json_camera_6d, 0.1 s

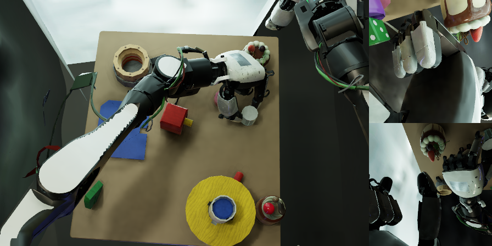R 183 -239 846, -68 13 72, -6 97 -23, 49, tips 42 110 67, 46 37 74, 22 75 5, 35 74 -9, 46 75 -28. L 138 -26 910, 51 83 21, 80 -55 25, 30, tips 39 -101 72, 39 -45 74, 22 -73 14, 36 -74 -2, 50 -73 -16. Camera 870, 3 -31 -95
{"right": {"position": [0.183, -0.239, 0.846], "rotation": [0.728, 0.200, 0.656, -0.056, 0.971, -0.234], "gripper": 0.049, "thumb": [0.042, 0.110, 0.067], "index": [0.046, 0.037, 0.074], "middle": [0.022, 0.075, 0.005], "ring": [0.035, 0.074, -0.009], "little": [0.046, 0.075, -0.028]}, "left": {"position": [0.138, -0.026, 0.910], "rotation": [-0.326, -0.040, 0.945, 0.797, -0.549, 0.252], "gripper": 0.030, "thumb": [0.039, -0.101, 0.072], "index": [0.039, -0.045, 0.074], "middle": [0.022, -0.073, 0.014], "ring": [0.036, -0.074, -0.002], "little": [0.050, -0.073, -0.016]}}

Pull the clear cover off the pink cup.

{"right": {"position": [0.182, -0.239, 0.846], "rotation": [0.728, 0.200, 0.656, -0.056, 0.971, -0.234], "gripper": 0.033, "thumb": [0.043, 0.106, 0.067], "index": [0.046, 0.040, 0.073], "middle": [0.022, 0.075, 0.005], "ring": [0.035, 0.074, -0.009], "little": [0.046, 0.075, -0.028]}, "left": {"position": [0.137, -0.026, 0.911], "rotation": [-0.326, -0.040, 0.945, 0.797, -0.549, 0.252], "gripper": 0.066, "thumb": [0.038, -0.109, 0.074], "index": [0.039, -0.038, 0.076], "middle": [0.022, -0.073, 0.014], "ring": [0.036, -0.074, -0.002], "little": [0.050, -0.073, -0.016]}}
